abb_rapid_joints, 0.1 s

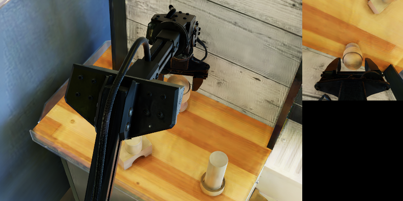R joints 16 42 -17 3 54 -11, 435 132 70, 15 7 -99, -43 90 0, 55. Camera -15 -104 681, 50 33 -80, 55 -84 0
MoveAbsJ [16.4,42.5,-17.0,2.7,54.1,-10.7], vmax, fine, tool0;
g_MoveTo 55.3;

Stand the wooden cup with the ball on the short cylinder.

MoveAbsJ [16.5,43.2,-16.4,2.8,52.5,-10.3], vmax, fine, tool0;
g_MoveTo 56.0;
